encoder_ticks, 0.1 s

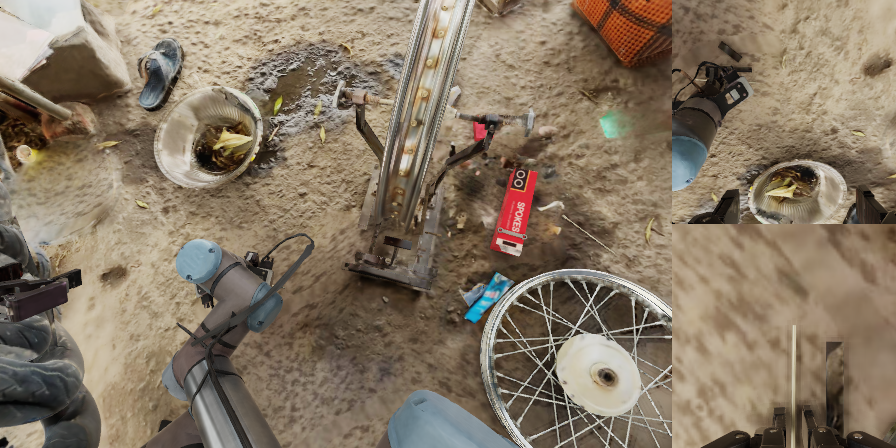R joints -28 -123 -93 -54 90 -24, 423 207 13, 0 0 -100, -100 5 0, 15. L joints -44 -53 -110 -86 72 42, 366 367 421, 47 3 -88, -2 100 2, 87. Camera 364 -80 845, 28 11 -95, 15 -99 -8
1728,643,985,1437,3070,1770,15,1549,1445,801,1065,2864,2529,87

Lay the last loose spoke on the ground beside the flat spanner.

1728,663,995,1406,3070,1770,31,1549,1445,801,1065,2864,2529,87
